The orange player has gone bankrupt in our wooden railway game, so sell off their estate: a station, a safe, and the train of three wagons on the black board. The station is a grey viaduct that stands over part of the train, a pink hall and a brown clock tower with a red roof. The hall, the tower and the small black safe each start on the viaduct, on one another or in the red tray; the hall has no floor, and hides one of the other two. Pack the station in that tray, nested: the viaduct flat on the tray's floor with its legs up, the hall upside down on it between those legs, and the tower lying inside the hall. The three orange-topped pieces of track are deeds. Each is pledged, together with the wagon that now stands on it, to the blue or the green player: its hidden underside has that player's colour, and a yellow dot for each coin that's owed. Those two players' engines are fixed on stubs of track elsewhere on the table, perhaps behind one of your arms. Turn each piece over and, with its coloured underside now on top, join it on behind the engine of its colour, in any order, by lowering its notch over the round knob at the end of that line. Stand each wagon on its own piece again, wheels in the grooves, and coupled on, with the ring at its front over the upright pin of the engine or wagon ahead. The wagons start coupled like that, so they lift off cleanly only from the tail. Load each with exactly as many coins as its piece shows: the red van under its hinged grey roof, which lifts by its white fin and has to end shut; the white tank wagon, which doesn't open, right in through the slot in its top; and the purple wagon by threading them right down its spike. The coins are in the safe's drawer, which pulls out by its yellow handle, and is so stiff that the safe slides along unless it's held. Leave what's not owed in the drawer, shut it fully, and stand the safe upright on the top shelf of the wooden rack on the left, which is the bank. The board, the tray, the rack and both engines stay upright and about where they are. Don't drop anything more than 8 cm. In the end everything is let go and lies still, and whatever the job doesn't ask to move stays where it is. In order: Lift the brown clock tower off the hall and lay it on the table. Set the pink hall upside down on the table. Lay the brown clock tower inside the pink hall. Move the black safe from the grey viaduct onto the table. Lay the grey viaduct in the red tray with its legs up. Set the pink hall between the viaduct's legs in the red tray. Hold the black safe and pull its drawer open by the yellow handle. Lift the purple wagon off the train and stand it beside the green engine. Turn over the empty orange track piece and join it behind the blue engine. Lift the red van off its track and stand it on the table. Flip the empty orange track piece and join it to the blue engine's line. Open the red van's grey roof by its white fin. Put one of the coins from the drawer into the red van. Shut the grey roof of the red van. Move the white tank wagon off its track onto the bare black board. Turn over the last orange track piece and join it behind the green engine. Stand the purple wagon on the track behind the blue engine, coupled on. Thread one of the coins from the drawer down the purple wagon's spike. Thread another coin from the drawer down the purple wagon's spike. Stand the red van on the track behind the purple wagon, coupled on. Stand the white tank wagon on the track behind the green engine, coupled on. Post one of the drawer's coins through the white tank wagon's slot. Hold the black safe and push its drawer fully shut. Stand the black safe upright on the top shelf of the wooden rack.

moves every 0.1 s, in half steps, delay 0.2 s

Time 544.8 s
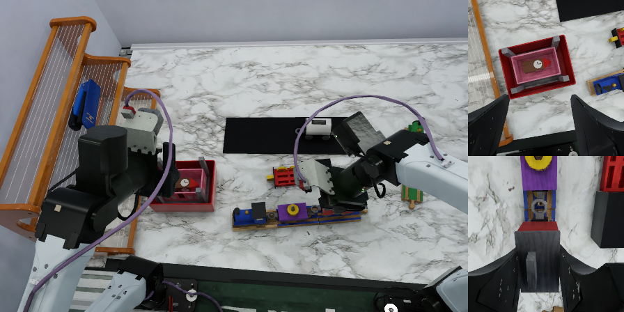C559 R531700331451587500495498600038 L442663341519564574597501474070

R500502500
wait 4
R500512500499498497490
R499522502496496496490
R499522502496496496490
R499524502
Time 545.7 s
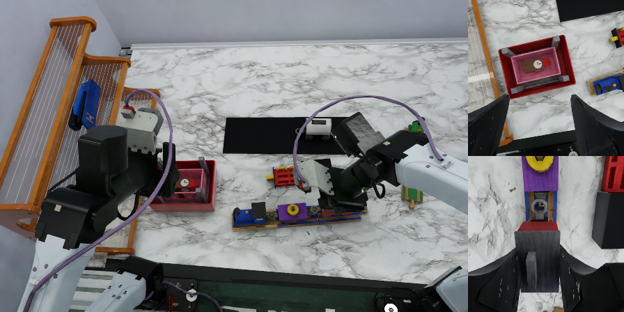C559 R531701331451587499495498600038 L442663341519564574597501474070

R498520504
R498516504
R498520504
R500522504
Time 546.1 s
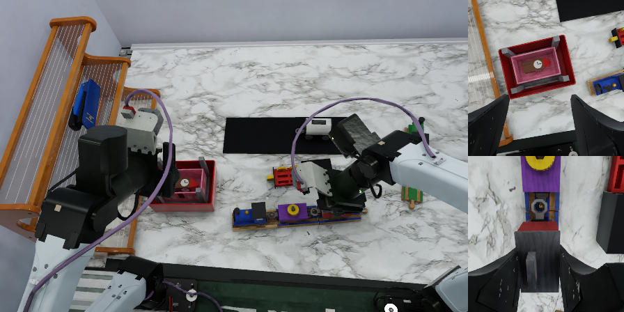C559 R531704331452588497495500600038 L442663341519564574597501474070

R500522504
R500518504
R501512503
R501508503502500501490
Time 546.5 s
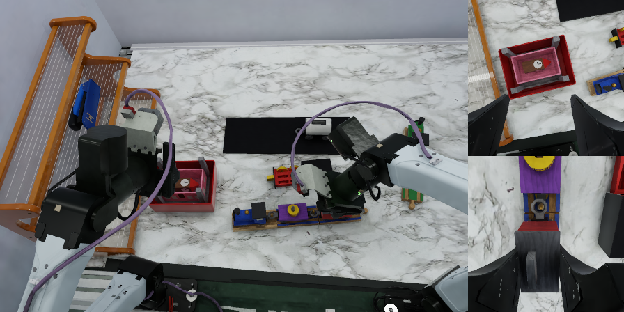C559 R530706331452588497495500600038 L442663341519564574597501474070

R499504502
R499504502
R499504502
R499504502
R501504503
R501504503
R501504503
R501504503
R501504503
R502504501
R502504501
R502504501
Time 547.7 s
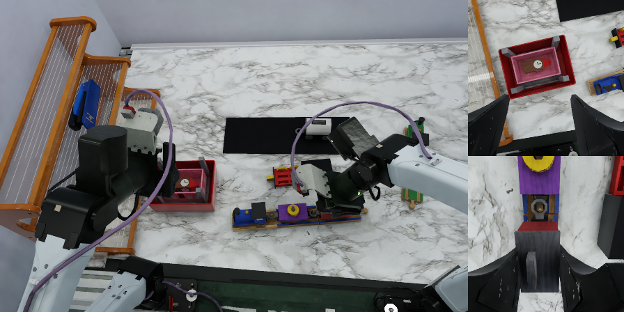C559 R530706331452587498495500600038 L442663341519564574597501474070

R502504501
R502504501
R502504501501500498519
R502504501501500498519
R502504501501500498518
hold
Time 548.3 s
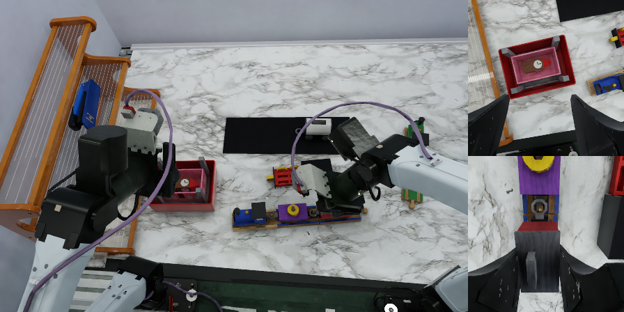C559 R530706331451587498495499600054 L442663341519564574597501474070

hold
hold
hold
R505472503501500498500
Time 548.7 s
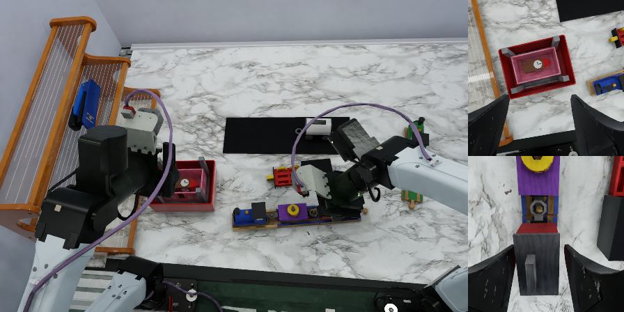C559 R530706331451587498495499600056 L442663341519564574597501474070

R511446505504498502500
R515424505504500500500
R520410505
R527400500
R534398495501500498500
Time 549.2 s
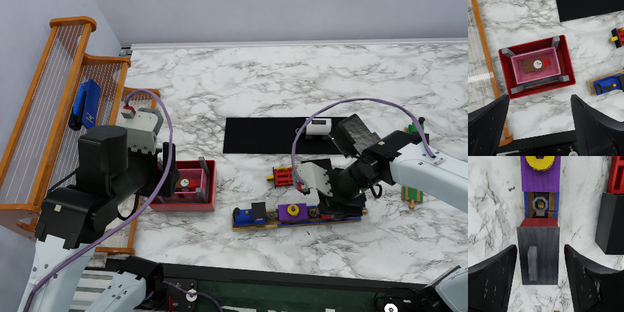C559 R531700332451587498494498600056 L442663341519564574597501474070

R522406527497500496500
R508416560496502496500
R494440600496504496500
R489466620494506495500
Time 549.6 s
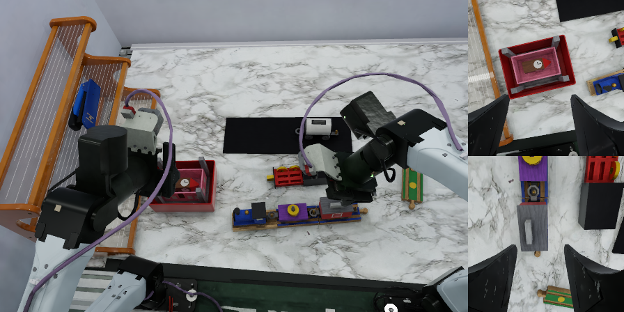C559 R533685337451587502495495600056 L442663341519564574597501474070

R490486627496506496507
R492490632499506497507
R498500638501508498508
R501510640501508498500
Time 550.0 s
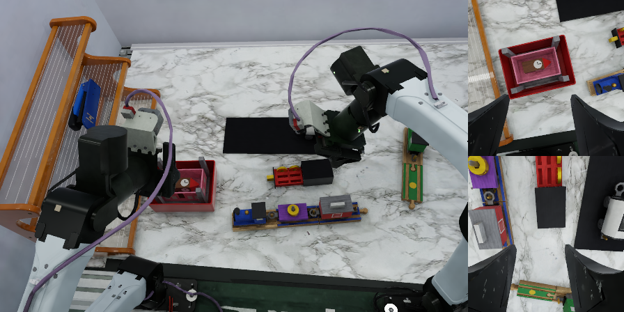C559 R530682359453588502500497600062 L442663341519564574597501474070

R509530630501508498500
R513544621501506498500
R503558573498504499500
R491564536
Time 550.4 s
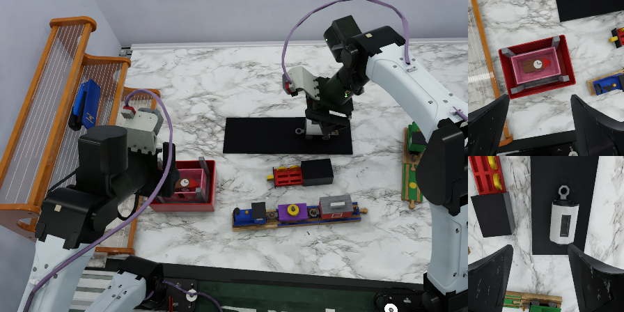C559 R529688382453588506505496600065 L442663341519564574597501474070

R488542505
R486518502
R490498506
R496490507
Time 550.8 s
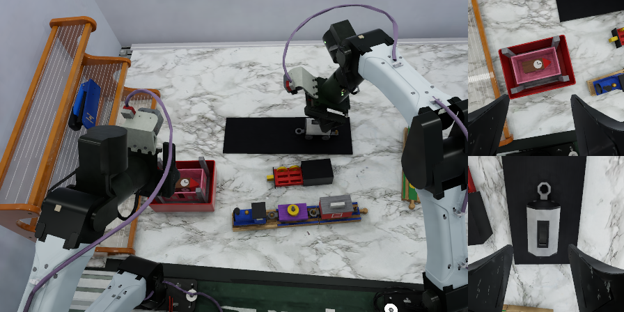C559 R530696386454589505506498600065 L442663341519564574597501474070

R500492504
R498492504
R498492504
R498492504
R498492504
R498492504
R498492504
R498492504
R498492504
R498492504
R498492504
R499492502
R500496500
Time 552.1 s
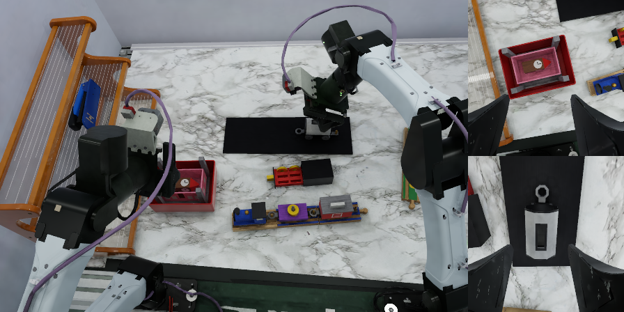C559 R530696387454589506506497600065 L442663341519564574597501474070

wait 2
R494514499499504502500
R491526500497508501500
R487536498496510503500
R489534495495508502500
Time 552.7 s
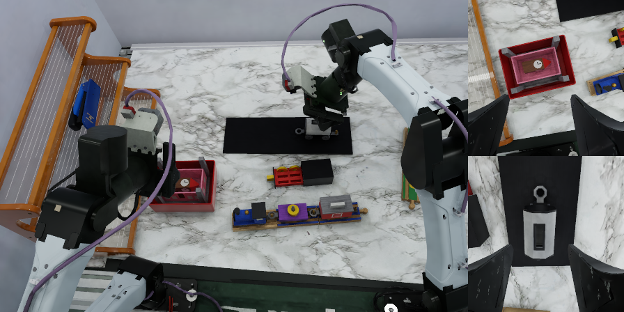C559 R529696388453588507507495600065 L442663341519564574597501474070

R487534494496506500500
R487530495
R487534494
R489538490497502501500
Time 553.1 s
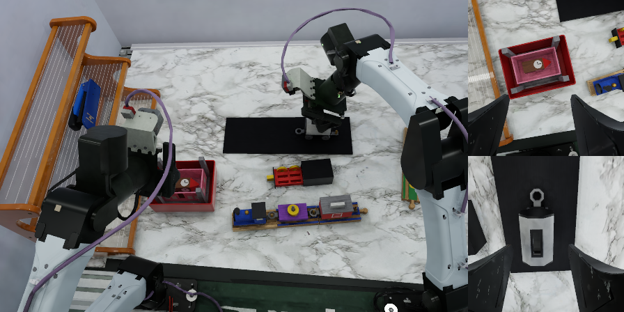C559 R529699388453588508509496599065 L442663341519564574597501474070

R490538493
R492536494
R491522496
R492518494
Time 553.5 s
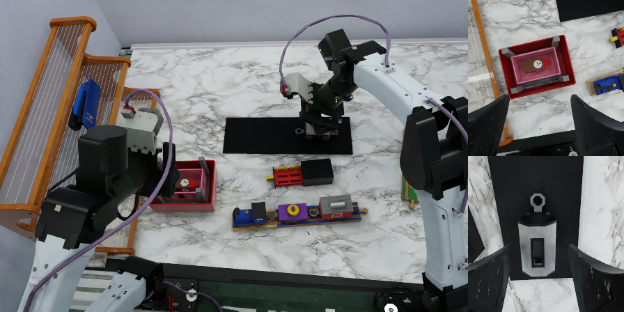C559 R528703388453588508510496599065 L442663341519564574597501474070

R496518491
R498516490
R498514490
R498514490
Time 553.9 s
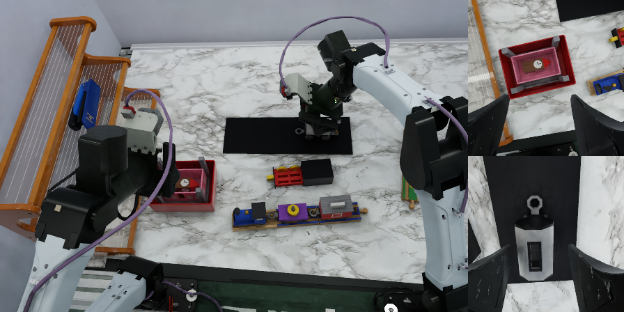C559 R528703389453588509510495599065 L442663341519564574597501474070

R498514490
R498516490
R498514490
R498514490
R498514490
R498514490
R498514490
R498514490
R498514490
R497510492
R497506496
R496502498
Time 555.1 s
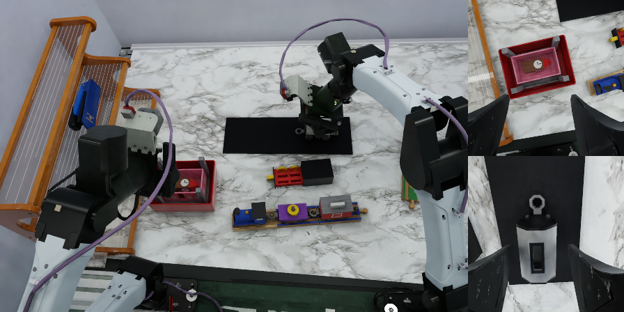C559 R528704388453588508510497599065 L442663341519564574597501474070

R496502498
R496502498
R496502498
R496502498
R496502498
R496502498
R496502498
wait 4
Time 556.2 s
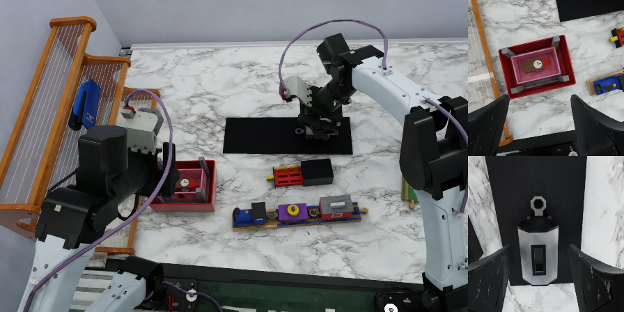C559 R527704388453588508510497599065 L442663341519564574597501474070

R500502500500500500460
R500502500500500500460
R500502500500500500460
R500502500500500500461
R500502500500500500461
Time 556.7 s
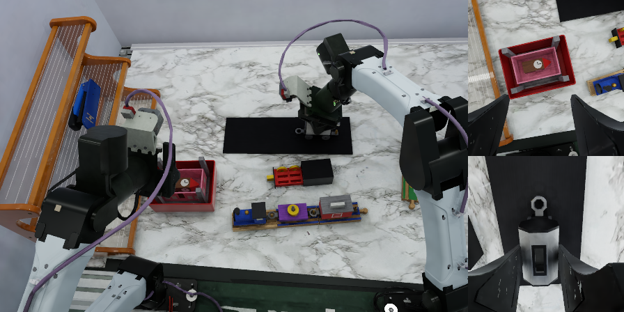C559 R527704388453588508510497599040 L442663341519564574597501474070

R500502500500500500461
R504476502501500503490
R505448503504502504490
R504424500504502506490
R504400497504500506490
R535384488500520500490
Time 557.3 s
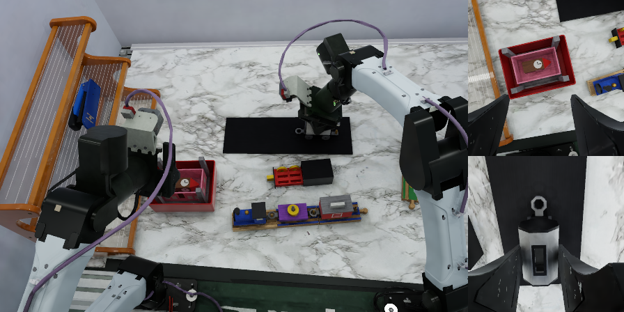C559 R527704387453588507511497599040 L442663341519564574597501474070

R565382477498538495490
R607392457495568488490
R636390448498588486490
R651402435501606485490
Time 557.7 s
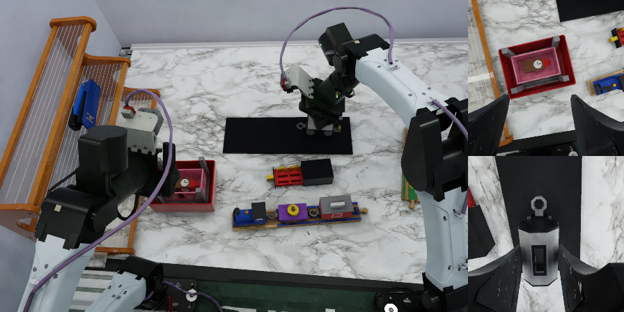C559 R531695385455589509521500598040 L442663341519564574597501474070

R650414432505612487490
R638434431510616489490
R629446431513616491490
R619460428517618493490
